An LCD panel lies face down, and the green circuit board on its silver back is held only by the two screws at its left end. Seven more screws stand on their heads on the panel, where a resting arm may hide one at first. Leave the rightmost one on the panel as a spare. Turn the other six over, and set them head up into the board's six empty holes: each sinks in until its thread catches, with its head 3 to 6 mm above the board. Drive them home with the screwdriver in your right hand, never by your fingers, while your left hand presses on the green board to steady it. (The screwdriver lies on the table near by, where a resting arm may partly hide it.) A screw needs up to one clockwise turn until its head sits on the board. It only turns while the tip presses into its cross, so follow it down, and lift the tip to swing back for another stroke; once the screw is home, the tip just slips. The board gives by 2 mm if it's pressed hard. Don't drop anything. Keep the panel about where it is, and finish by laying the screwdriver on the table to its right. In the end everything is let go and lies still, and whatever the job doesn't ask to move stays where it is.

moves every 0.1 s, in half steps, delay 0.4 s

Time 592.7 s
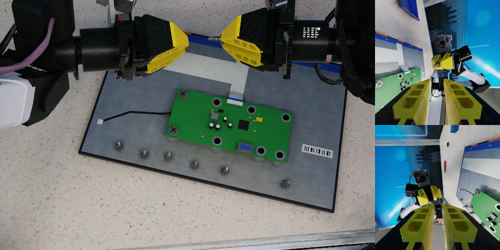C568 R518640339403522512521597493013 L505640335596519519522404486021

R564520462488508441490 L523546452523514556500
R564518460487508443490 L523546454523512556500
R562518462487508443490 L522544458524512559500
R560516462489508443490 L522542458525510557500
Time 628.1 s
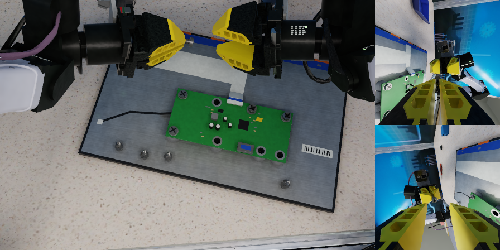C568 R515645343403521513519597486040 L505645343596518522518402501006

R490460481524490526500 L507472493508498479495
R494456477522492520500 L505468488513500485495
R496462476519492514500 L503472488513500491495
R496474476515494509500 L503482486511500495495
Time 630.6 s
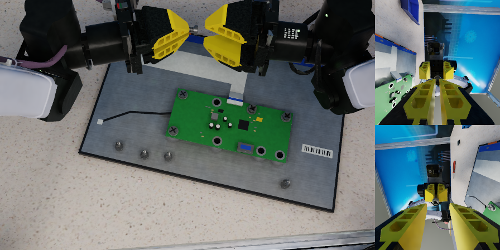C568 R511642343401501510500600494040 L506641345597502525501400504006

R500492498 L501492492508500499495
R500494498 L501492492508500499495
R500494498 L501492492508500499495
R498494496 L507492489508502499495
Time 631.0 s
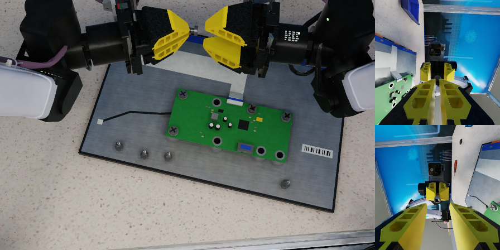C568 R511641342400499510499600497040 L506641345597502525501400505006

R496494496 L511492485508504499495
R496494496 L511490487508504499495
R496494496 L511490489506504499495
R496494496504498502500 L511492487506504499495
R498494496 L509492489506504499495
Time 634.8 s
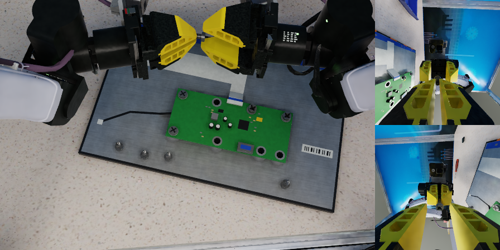C568 R510640341400498508498600499040 L509642342598502522501400504006

R500500500500500500460
R500500500500500500482
R500498500500500500489
R500498500500500500489
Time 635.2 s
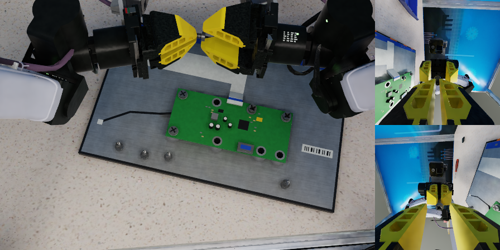C568 R510640341400498508498600499030 L509641342598502522501400504006

R500498500500500500489
L500500500500500500517
L500500500500500500517
L500500500500500500513
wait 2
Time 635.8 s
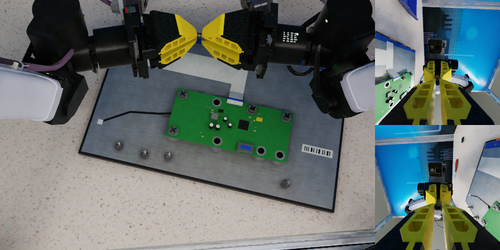C568 R510640341400498508498600498013 L509641342598501522500400504007

hold
R515500495500502484490 L486502495507504515500
R531504493497502470490 L473504489515508530500
R548504483496502455490 L462504474522512542500
R561514476495504449490 L453504461528514547500
R565530472491504445490 L457526446525518551500
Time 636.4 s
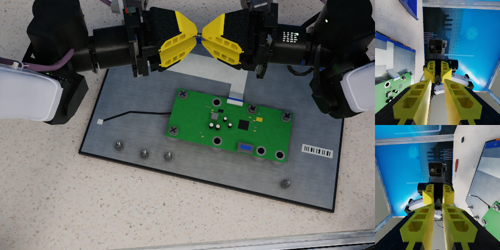C568 R510641341400499508499600498013 L509642342598502522501400504021

R564542466488504441490 L464548432521520554500
R562550460486506438490 L473558427519520554500
R563546454486506438490 L477558427521518554500
R563542450488506439490 L483552430523516554500
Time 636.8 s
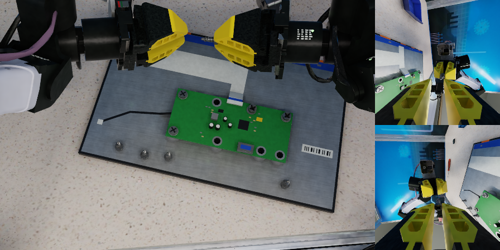C568 R515638338402516509516599498013 L504640341596517521519402493022

R563538450490506437490 L490546433525518555500
R559536447492506437490 L496546433527518555500
R558534445492504439490 L494546439527518555500
R554534443492502439490 L493548443527516555500
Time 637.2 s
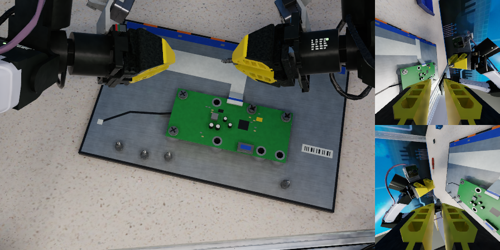C568 R523643332410542509541591493013 L500647333590539516542411482022

R553532447492504439490 L491552445527514555500
R553532449494504439490 L491556447525514555500
R553532451496506439490 L489560447525512557500
R552534457496508441490 L485566450523512556500
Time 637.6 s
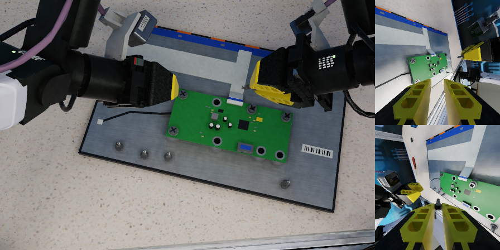C568 R529648324425565509564576487013 L501653324579559515561427467022

R550534465495510445490 L480564458521510552500
R542526476496510455490 L477552470518506542500
R538524484496512457490 L476548478516504538500
R533524489496510461490 L478546480515504536500
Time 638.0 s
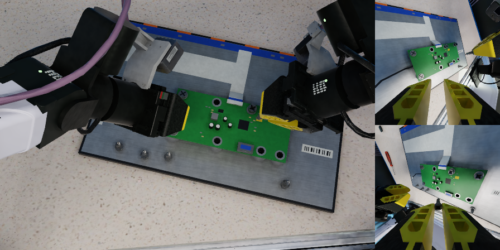C568 R534655315445583505582555486013 L503659316564575518572449453022

R529524493495510463490 L480544482513506533500
R527520495495510465490 L480546482509506533500
R524510498497508474490 L477544486503504526500
R522510500497508472490 L477544486503504528500
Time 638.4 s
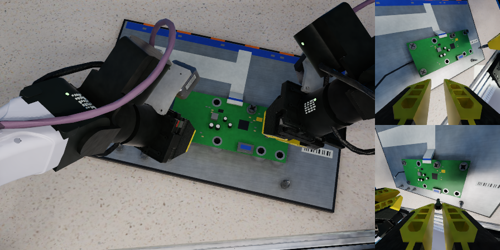C568 R537659311461592505591539485013 L504664312550583523578469446022

R522512502495508467490 L479540488507506531500
R520516500493508463490 L483540486509508535500
R520512498495508465490 L485536489509506533500
R524506498497508472490 L484524494508504525500
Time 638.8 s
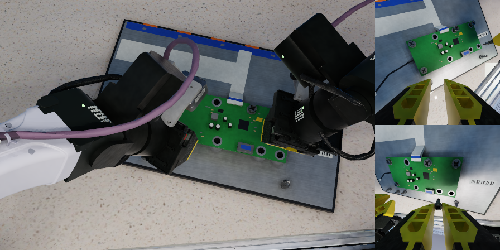C568 R538663309472596504594528483013 L503667311542587527579480442022

R524500498498508480490 L486514501504502517500
R524498500498506484490 L488510501503502512500
R520496500497506486490 L492510499501502510500
R520496500497504486490 L492512497499502508500
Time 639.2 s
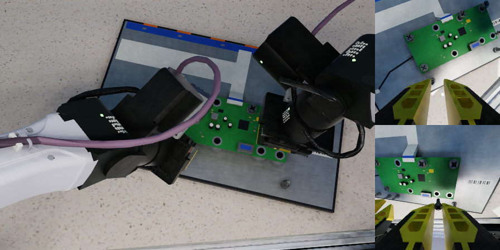C568 R538665309483598503597517482013 L502671309532590529579492439022

R518496500497504486490 L492512495499502508500
R518496500497504486490 L492512495499502508500
R518498498497504488490 L492512495499502508500
R518498498497504488490 L492512495499502508500
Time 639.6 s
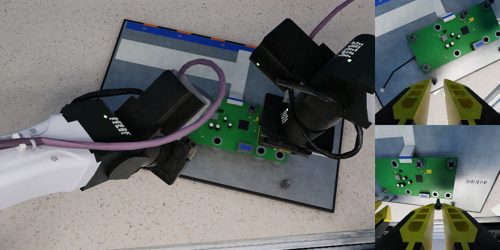C568 R539666309485599503597515481013 L502671310530590531579495439022

R518498498497504488490 L492512495499502508500
R518498498497504488490 L492512495499502508500
R518498498497504488490 L492512495497502506500
R518498498497504488490 L494508495
R516498498497502488490 L498504496
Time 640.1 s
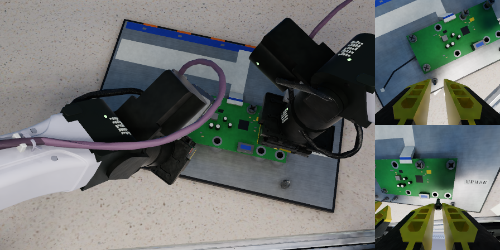C568 R539665310485599504597515481013 L502671310529590532579496439022

R512500497497502492490 L498502498
R508500499
R506500499
R504500498
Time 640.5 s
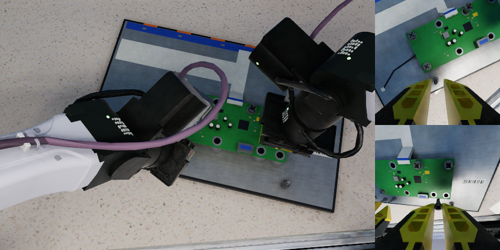C568 R540665310488599503597513480013 L501672310527591531579497439022

hold
hold
R506504499499500494490 L496510498498500504500
R510510499497500492490 L494520495495500508500
